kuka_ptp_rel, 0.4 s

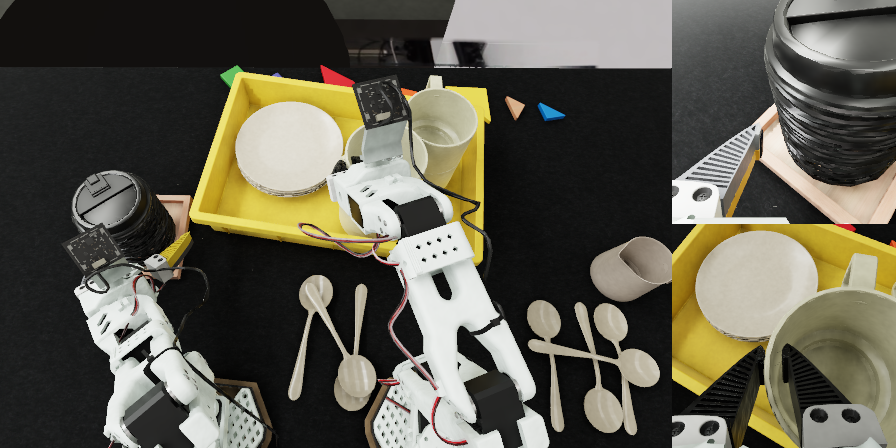R joints -20 -27 20 48 -88, 241 -42 163, 70 26 -66, 33 -94 -1, 4. L joints -48 -31 85 -25 -97, 168 251 59, 66 59 -46, 60 -79 -15, 97. Camera -14 -1 559, 42 -3 -91, -1 -100 3

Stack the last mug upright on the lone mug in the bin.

R: PTP_REL {A1 -0.94, A2 -1.36, A3 8.01, A4 -6.36, A5 0.93}
R: GRIP(0.0)
